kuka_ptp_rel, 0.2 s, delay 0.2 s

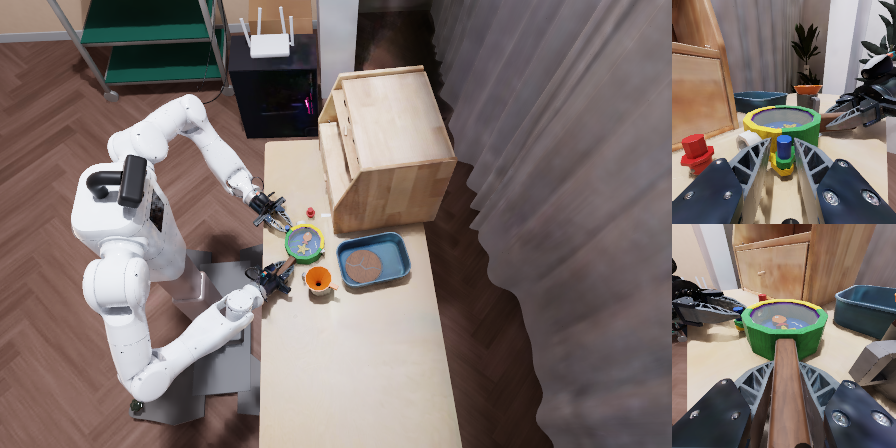R joints -95 -50 49 -104 23 7 8, 366 -11 21, 57 71 -41, 78 -63 0, 24. L joints 64 -30 -2 -87 -47 -47 0, 367 133 39, 66 -74 -10, -75 -66 -1, 25. Camera 472 -586 1431, 5 46 -89, 100 -9 1

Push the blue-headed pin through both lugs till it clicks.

R: GRIP(0.0)
L: PTP_REL {A1 1.16, A2 3.02, A3 0.34, A4 -1.33, A5 0.22, A6 -2.20, A7 -0.28}
L: GRIP(25.8)
